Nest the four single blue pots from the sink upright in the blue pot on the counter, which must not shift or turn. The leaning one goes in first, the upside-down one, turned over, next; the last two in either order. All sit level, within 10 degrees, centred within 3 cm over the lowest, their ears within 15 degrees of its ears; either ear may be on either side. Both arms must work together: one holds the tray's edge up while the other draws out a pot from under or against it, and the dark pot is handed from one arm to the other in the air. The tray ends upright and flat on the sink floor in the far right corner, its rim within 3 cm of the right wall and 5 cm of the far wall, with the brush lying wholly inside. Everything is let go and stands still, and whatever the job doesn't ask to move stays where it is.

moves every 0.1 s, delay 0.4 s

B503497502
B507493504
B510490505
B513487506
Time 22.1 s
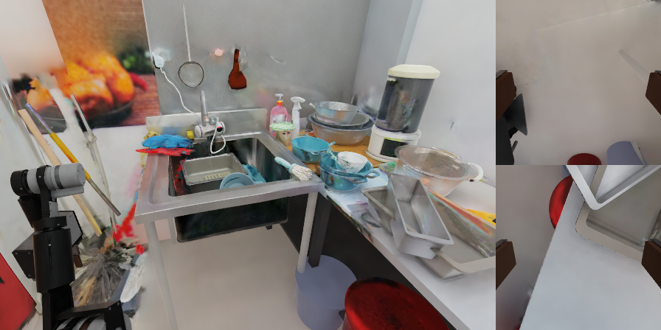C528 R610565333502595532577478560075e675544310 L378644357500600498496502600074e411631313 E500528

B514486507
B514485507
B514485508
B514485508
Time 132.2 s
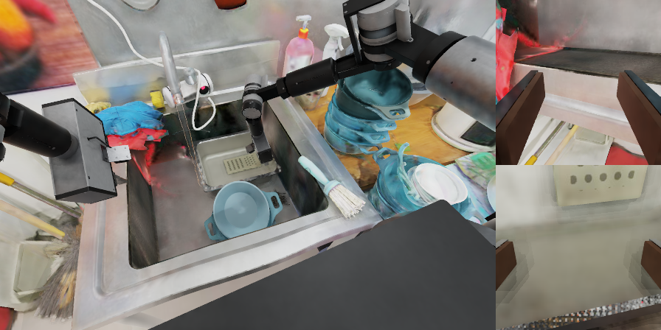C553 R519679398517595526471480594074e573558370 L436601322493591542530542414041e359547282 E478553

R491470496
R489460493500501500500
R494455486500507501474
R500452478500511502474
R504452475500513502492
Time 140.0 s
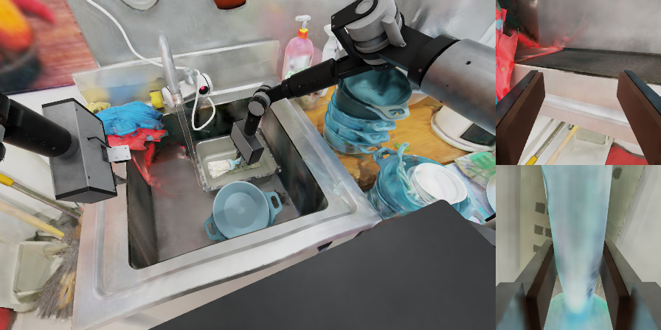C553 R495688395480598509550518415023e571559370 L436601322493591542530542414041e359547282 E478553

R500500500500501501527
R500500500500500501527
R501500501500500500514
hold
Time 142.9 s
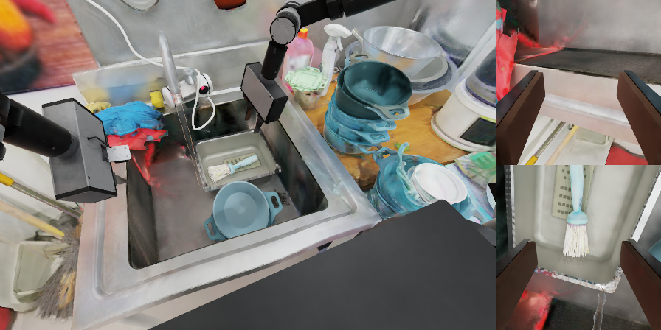C553 R506629387480598509549518415049e591513362 L436601322493591542530542414041e359547282 E478553

hold
hold
hold
hold
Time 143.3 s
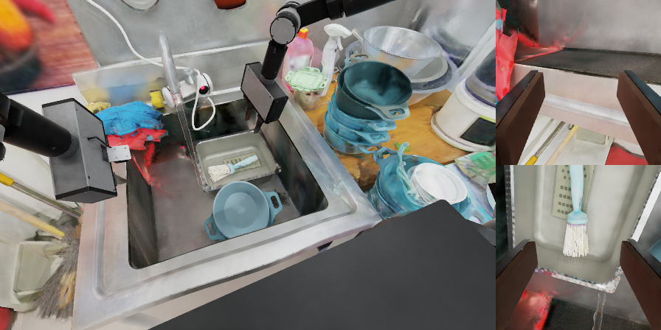C553 R506629387480598509549518415049e591513362 L436601322493591542530542414041e359547282 E478553

hold
hold
hold
hold
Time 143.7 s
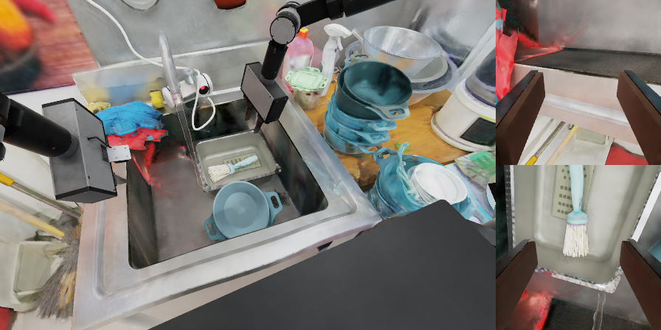C553 R506629387480598509549518415049e591513362 L436601322493591542530542414041e359547282 E478553

done
